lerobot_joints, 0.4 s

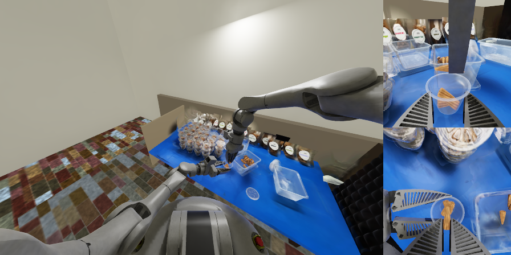R joints 54 -32 -132 -72 134 -61 -16, 521 -228 112, 0 0 -100, 35 -94 0, 11. L joints 33 3 33 -60 0 -2 -39, 529 -220 45, 34 -88 -34, -93 -36 0, 53. Base. Camera 34 26 693, 84 0 -54, 0 -100 0
{"right_j1.pos": 54.5, "right_j2.pos": -31.7, "right_j3.pos": -132.3, "right_j4.pos": -72.0, "right_j5.pos": 133.7, "right_j6.pos": -61.2, "right_j7.pos": -16.5, "right_grip.pos": 9, "left_j1.pos": 33.2, "left_j2.pos": 3.2, "left_j3.pos": 33.4, "left_j4.pos": -60.2, "left_j5.pos": 0.5, "left_j6.pos": -1.7, "left_j7.pos": -38.7, "left_grip.pos": 44, "forward.pos": 0.0, "left.pos": 0.0, "turn_left.pos": 0.0}

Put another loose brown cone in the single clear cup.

{"right_j1.pos": 53.2, "right_j2.pos": -31.3, "right_j3.pos": -132.3, "right_j4.pos": -71.4, "right_j5.pos": 133.1, "right_j6.pos": -60.4, "right_j7.pos": -16.0, "right_grip.pos": 7, "left_j1.pos": 33.2, "left_j2.pos": 3.2, "left_j3.pos": 33.4, "left_j4.pos": -60.2, "left_j5.pos": 0.5, "left_j6.pos": -1.7, "left_j7.pos": -38.7, "left_grip.pos": 43, "forward.pos": 0.0, "left.pos": 0.0, "turn_left.pos": 0.0}
